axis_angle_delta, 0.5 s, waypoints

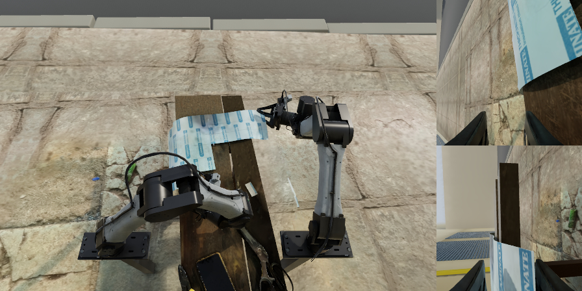R 520 -186 2, 35 93 -12, 1 -13 -99, 38. L 158 100 39, 60 67 -44, -3 -53 -85, 29. Camera -180 -7 873, 53 0 -85, -1 -100 0

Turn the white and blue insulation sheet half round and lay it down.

right position: -0.5 -1.6 0.6; rotation: -0.47 -0.82 -0.32 0.6; gripper: 3.9
left position: -4.9 0.2 3.2; rotation: -0.34 0.89 -0.30 24.2; gripper: 3.0
